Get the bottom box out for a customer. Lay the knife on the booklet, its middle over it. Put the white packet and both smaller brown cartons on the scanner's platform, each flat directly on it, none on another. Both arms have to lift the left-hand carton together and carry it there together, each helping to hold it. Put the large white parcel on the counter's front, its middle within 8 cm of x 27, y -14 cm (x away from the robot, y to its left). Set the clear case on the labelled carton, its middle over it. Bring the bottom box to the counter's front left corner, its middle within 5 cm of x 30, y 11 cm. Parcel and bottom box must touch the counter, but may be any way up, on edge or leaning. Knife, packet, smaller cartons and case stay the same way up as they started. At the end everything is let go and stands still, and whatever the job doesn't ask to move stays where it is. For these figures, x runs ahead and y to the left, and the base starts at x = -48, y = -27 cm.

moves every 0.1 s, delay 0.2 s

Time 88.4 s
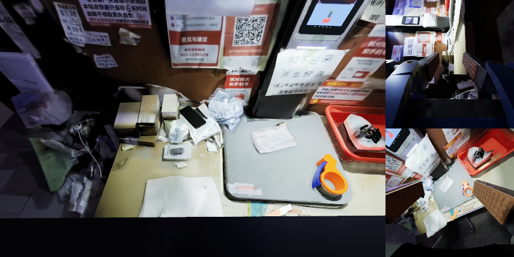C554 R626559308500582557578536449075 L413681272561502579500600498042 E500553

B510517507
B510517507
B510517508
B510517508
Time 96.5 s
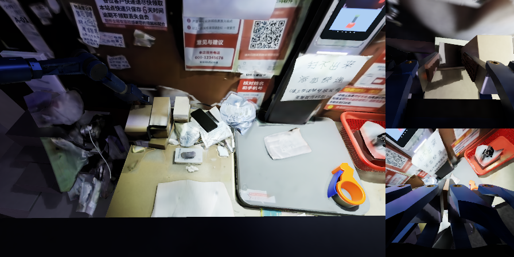C553 R627556308500582557578536449000 L441662410520588543598482492043 E500553

L499500487
L499500486
L499500486
L499500487
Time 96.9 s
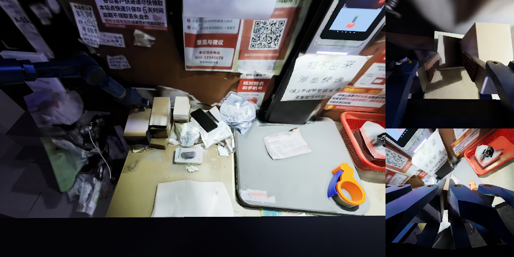C553 R627556308500582557578536449000 L441662405520588543598482492043 E500553

L499500487
L499500486
L499500487
L499500488
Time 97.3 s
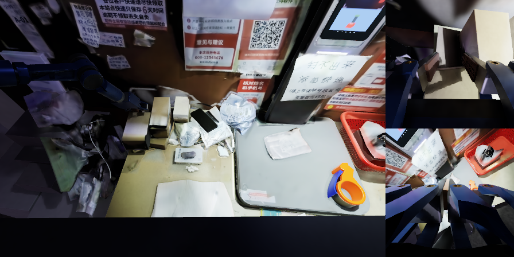C553 R627556308500582557578536449000 L441662398520588543598482492043 E500553

L499500492
L500496498
L500492500
L499491500
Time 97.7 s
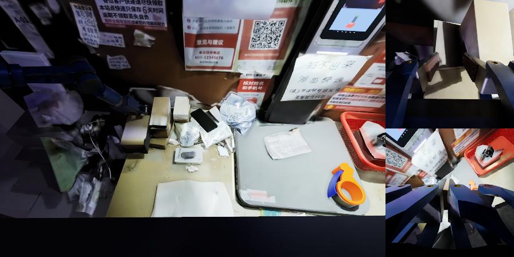C553 R627556308500582557578536449000 L441662394520588542598482492043 E500553

L500492500
L500493500
L500493500
L500495500
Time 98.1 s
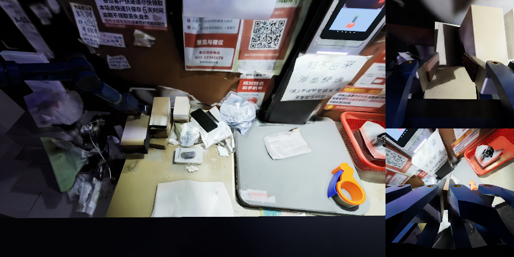C553 R627556308500582557578536449000 L441659394520588542598482492043 E500553

L500495501
L500495500
L500496500
L500496501
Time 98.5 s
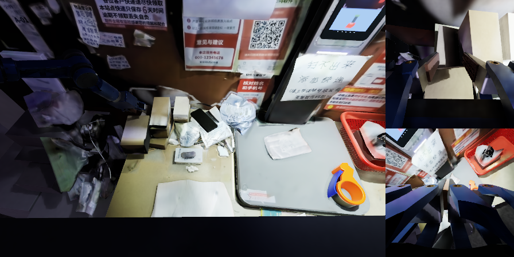C553 R627556308500582557578536449000 L441657394520588542598482492043 E500553

L500496500
L500497500
L500497500
L500497500
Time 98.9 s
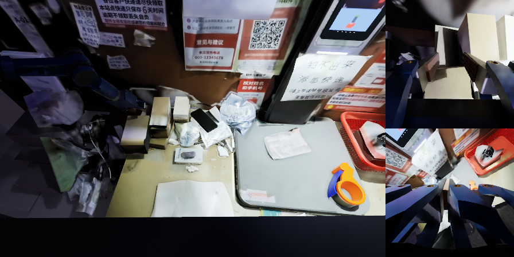C553 R627556308500582557578536449000 L441655394520588542598482492043 E500553

L500497500
L500497500
L499498500
L500498500
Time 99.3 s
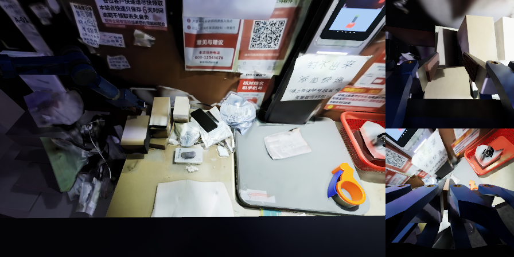C553 R627556308500582557578536449000 L441654394520588542598482492043 E500553

L500498500
L500497500
L500497500
L500498500
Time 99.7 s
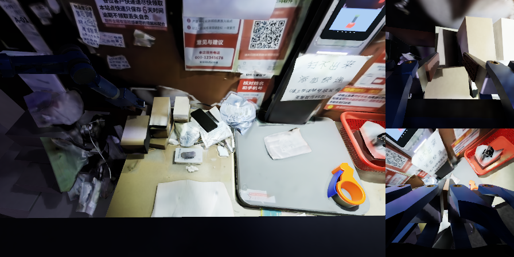C553 R627556308500582557578536449000 L441653394520588542598482492043 E500553

L500498500
L500498500
hold
hold
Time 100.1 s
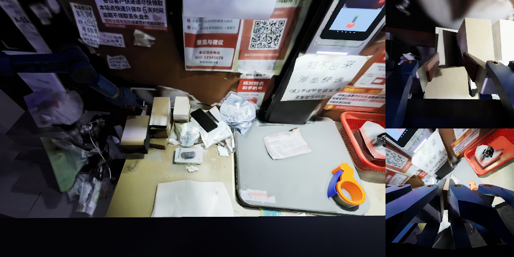C553 R627556308500582557578536449000 L441652394520588542598482492043 E500553

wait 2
L496500497499498498500
L485499489495492495500
L473497480491486491500
L465493473489482487500
L461489469488478485500
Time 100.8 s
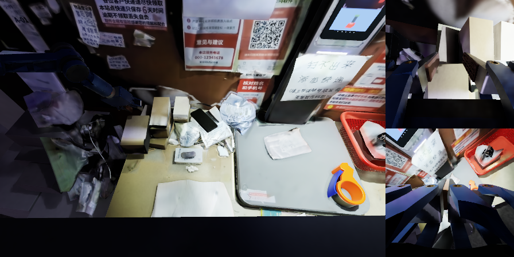C553 R627556308500582557578536449000 L437651390522589539597476501043 E500553

L462485470488477485500
L467484474490479487500
L475486481493483490500
L485490489496490494500
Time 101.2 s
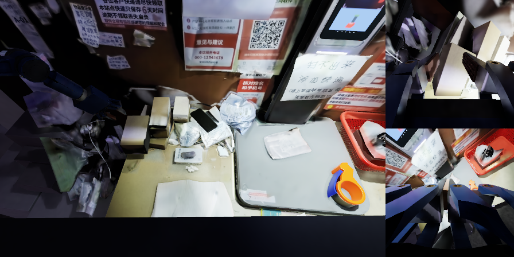C553 R627556308500582557578536449000 L422646377531590531584459536043 E500553

L493496496498496498500
L498500499
hold
hold
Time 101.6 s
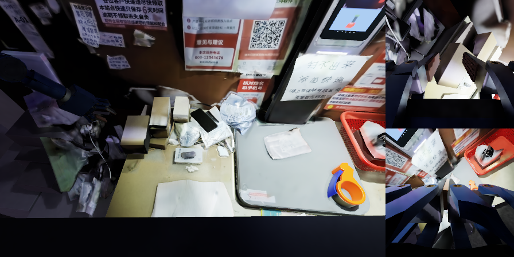C553 R627556308500582557578536449000 L416642373533589531575455549043 E500553

hold
L500501499499499499500
L501505495496497497500
L502511489492494495500
L502516485488491493500
L504517483485489491500
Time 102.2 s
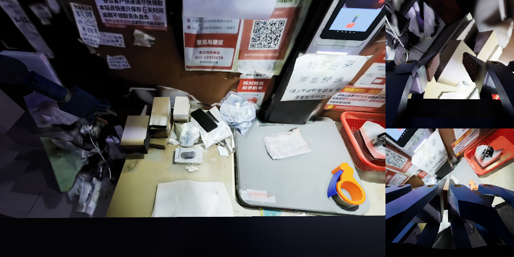C553 R627556308500582557578536449000 L417643372535589529572455552043 E500553

L505518481483487489500
L506517482482485487500
L506515485482484487500
L506513488483483487500
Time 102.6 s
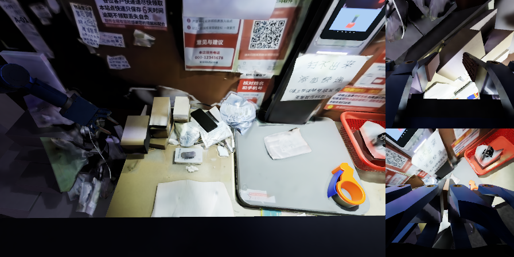C553 R627556308500582557578536449000 L419651364546588514553460575043 E500553

L505511492483483487500
L503509496485484487500
L502507500487484488500
L500505502489486490500
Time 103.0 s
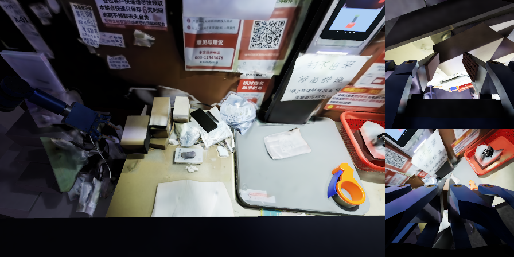C553 R627556308500582557578536449000 L422656359560579506524475594043 E500553

L499504504491488491500
L498503504494491493500
L498502502497495497500
hold
